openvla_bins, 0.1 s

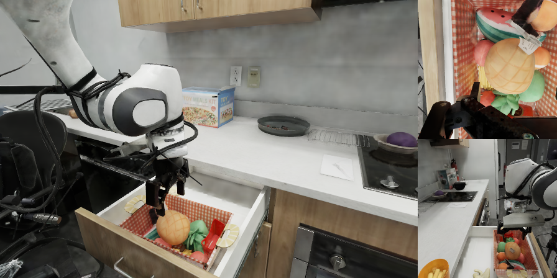R -97 172 571, 1 94 35, 43 -33 84, 89. Camera 551, -1 -93 -36

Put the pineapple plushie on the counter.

128 133 130 128 128 128 255
